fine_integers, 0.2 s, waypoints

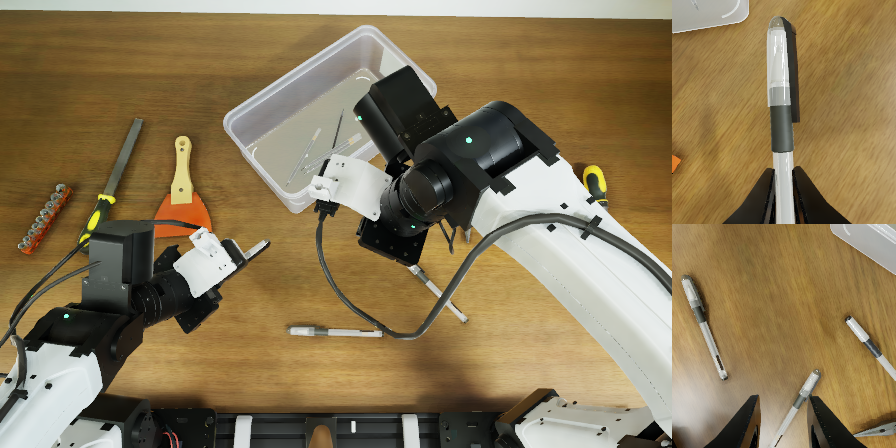R 240 -56 198, 8 24 -97, 94 -33 0, 25. L 218 154 69, 46 -46 -76, -79 -60 -11, 9. Camera 39 -1 747, 36 -1 -93, 1 -100 1
23956,-5603,19797,-24242,-17168,-3139,2487,21788,15418,6911,24524,-12734,9704,906

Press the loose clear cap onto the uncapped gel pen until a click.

23833,-6000,19929,-24296,-17126,-3147,2590,22029,17359,5114,27203,-9757,7132,0
